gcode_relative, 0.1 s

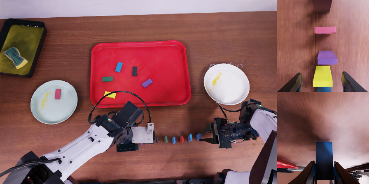R 179 -213 43, 2 67 -74, -100 -2 -5, 19. L 176 36 44, 1 -31 -95, -100 -1 -1, 46. Camera 27 28 902, 36 -1 -93, -4 -100 0

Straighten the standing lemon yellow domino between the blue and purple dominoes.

T1 G91 G1 X0.0 Y0.0 Z0.0 A0.0 B0.0 C0.0 S12.6
T2 G91 G1 X-0.2 Y0.0 Z0.3
